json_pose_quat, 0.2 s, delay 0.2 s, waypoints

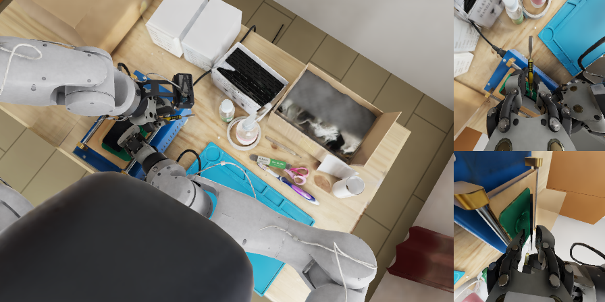R 247 264 146, 22 87 -45, 0 46 89, 21. L 324 214 165, 22 -27 -94, -78 -62 0, 9. Camera 198 -39 941, 17 11 -98, 54 -84 0
{"right": {"position": [0.247, 0.264, 0.146], "rotation": [0.093, 0.060, 0.848, 0.518], "gripper": 0.021}, "left": {"position": [0.324, 0.214, 0.165], "rotation": [0.075, 0.887, -0.428, 0.159], "gripper": 0.009}}

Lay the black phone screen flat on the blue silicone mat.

{"right": {"position": [0.247, 0.268, 0.145], "rotation": [0.092, 0.059, 0.848, 0.519], "gripper": 0.017}, "left": {"position": [0.324, 0.213, 0.164], "rotation": [0.076, 0.887, -0.427, 0.159], "gripper": 0.000}}
